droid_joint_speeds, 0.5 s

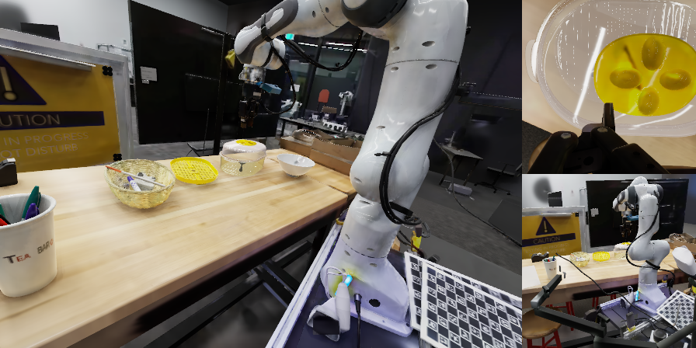R joints -15 6 -11 -107 2 114 -36, 538 -252 188, 2 0 -100, -16 99 0, 68. Camera 47 514 334, 42 -83 -36, -85 -50 16

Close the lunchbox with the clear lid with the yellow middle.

[0.00, 0.00, 0.00, 0.01, 0.00, -0.01, 0.00, 0.00]
